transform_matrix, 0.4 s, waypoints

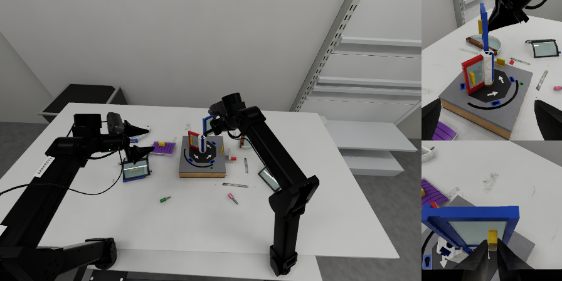R 459 -55 213, 56 41 -72, 60 -80 1, 8. L 330 184 263, 47 -80 -38, -86 -51 1, 87. Camera -59 -33 739, 64 -1 -77, 2 -100 3
right matrix: 0.571 0.598 0.563 0.459 0.436 -0.802 0.409 -0.055 0.695 0.012 -0.719 0.213; gripper: 0.008
left matrix: 0.198 -0.860 0.469 0.330 -0.321 -0.509 -0.798 0.184 0.926 0.008 -0.377 0.263; gripper: 0.087

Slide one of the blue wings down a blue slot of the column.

right matrix: 0.562 0.602 0.567 0.459 0.437 -0.798 0.415 -0.055 0.703 0.014 -0.711 0.210; gripper: 0.000
left matrix: 0.198 -0.861 0.469 0.330 -0.321 -0.509 -0.798 0.184 0.926 0.007 -0.377 0.263; gripper: 0.088
